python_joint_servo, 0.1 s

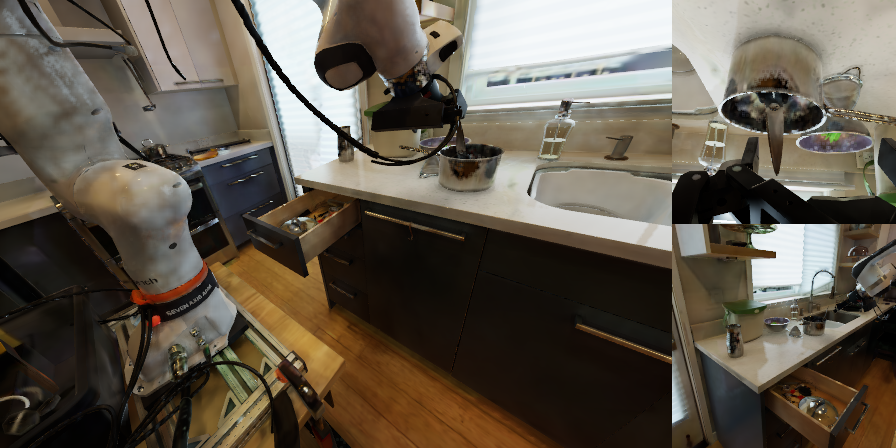R joints 15 -6 -42 -131 58 164 -80, 575 -290 203, 73 -5 -69, 1 100 -6, 84. Camera -19 -499 315, 61 61 -51, 65 -75 -13
arm.servo_j([0.269, -0.112, -0.725, -2.287, 1.017, 2.866, -1.395])
arm.gripper.move(0.084)

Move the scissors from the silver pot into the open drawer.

arm.servo_j([0.310, -0.016, -0.771, -2.205, 1.292, 2.867, -1.634])
